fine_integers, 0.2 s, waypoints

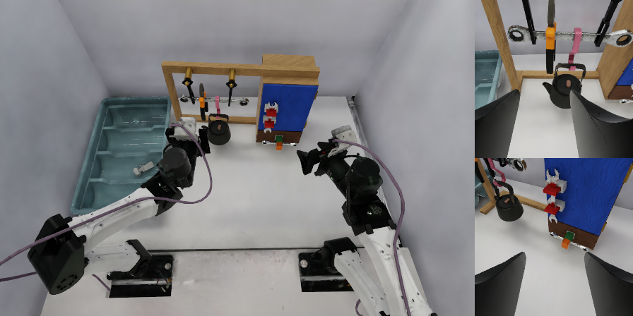R 266 -218 297, 91 40 -9, 40 -92 0, 68. L 342 124 287, 100 -7 3, -7 -100 3, 59. Camera -167 10 942, 53 -2 -85, -2 -100 1
26582,-21786,29688,-20908,-4373,-19056,6809,34231,12370,28667,21452,-476,21980,5941

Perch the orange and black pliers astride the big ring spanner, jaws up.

26790,-21860,29477,-20934,-4264,-19092,6849,34009,12533,27847,21877,-632,21884,6024
